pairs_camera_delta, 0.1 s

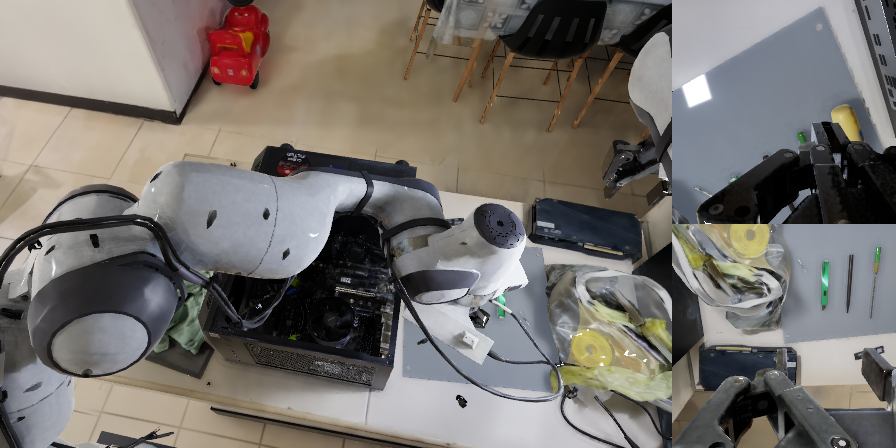R 446 -44 672, 0 52 85, -98 -16 10, 59. L 208 180 850, 0 52 85, -84 -46 28, 9. Camera 966, 0 -52 -85

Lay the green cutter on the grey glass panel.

R: position x=+0 y=+0 z=+0 grip=+1 | L: position x=+12 y=+21 z=+19 rotation rx=+0.1 ry=-0.5 rz=-0.8 grip=-9
